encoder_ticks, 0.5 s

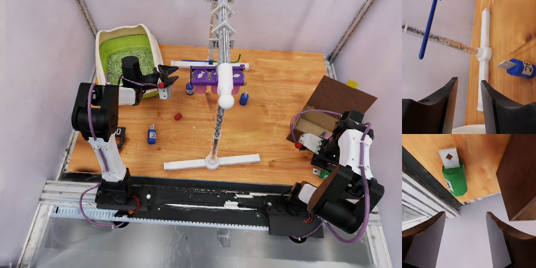R joints -28 65 42 -60 7 -97, 140 -443 92, 2 -16 -99, 93 -37 8, 53. L joints -1 108 54 36 63 79, 463 157 157, 41 -90 -14, -46 -8 -88, 32. Camera -193 27 921, 46 2 -89, 6 -100 1
1726,2793,2524,1360,2133,949,53,2033,3279,2664,2458,2767,2952,32

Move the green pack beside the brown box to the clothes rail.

1729,2808,2495,1363,2157,915,54,1972,3346,2678,2766,2533,2944,32
